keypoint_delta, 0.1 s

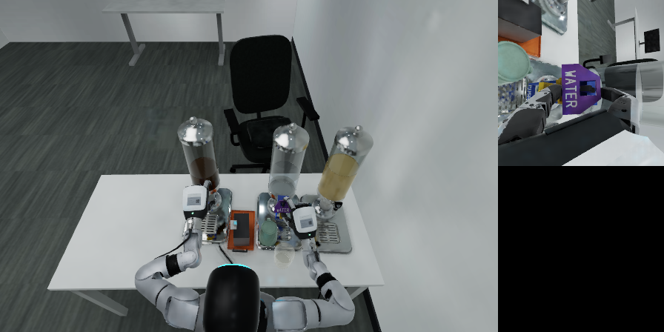R 146 862 520, -45 47 76, 2 -84 54, 51, tips 12 100 172, 9 172 179, -1 112 104, -22 117 102, -41 127 102. L -148 812 553, 39 66 65, -13 -66 74, 61, tips 13 97 166, 19 179 178, 17 112 102, 38 117 97, 57 126 94. Camera 1108, 0 76 65, 100 0 0

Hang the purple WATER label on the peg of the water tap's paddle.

R499500500500537476503462524t500486502i502517499 L500500500499497504500503497t500500500i500499500l500500500
